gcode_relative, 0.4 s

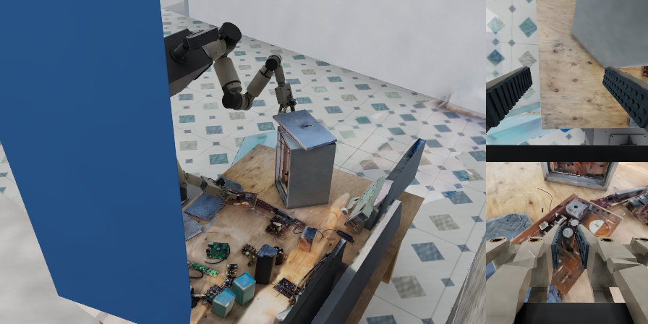R 338 -4 85, 36 69 -62, 88 -47 0, 17. L 375 447 274, 33 -1 -94, 1 -100 2, 76. Camera 1230 -1235 1304, -46 68 -56, 83 56 0

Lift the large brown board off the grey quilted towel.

T1 G91 G1 X-48.6 Y98.8 Z24.6 A0.2 B-0.1 C9.7 S2.0
